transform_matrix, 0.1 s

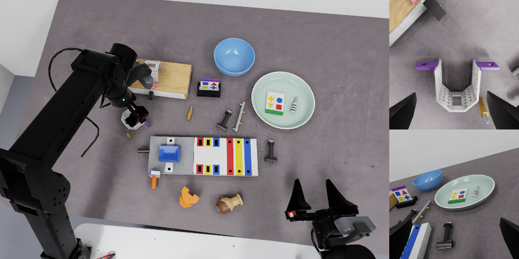R 236 -282 128, 98 17 -14, 12 -95 -30, 93. L 409 221 77, 4 1 -100, -68 -73 -3, 72. Camera 144 5 763, 31 3 -95, 9 -100 0
right matrix: 0.185 0.119 0.976 0.236 -0.280 -0.945 0.168 -0.282 0.942 -0.304 -0.141 0.128; gripper: 0.093
left matrix: 0.728 -0.684 0.035 0.409 -0.685 -0.729 0.006 0.221 0.021 -0.028 -0.999 0.077; gripper: 0.072

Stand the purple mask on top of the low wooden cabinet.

left matrix: 0.723 -0.691 0.001 0.405 -0.691 -0.722 0.014 0.220 -0.009 -0.011 -1.000 0.067; gripper: 0.070
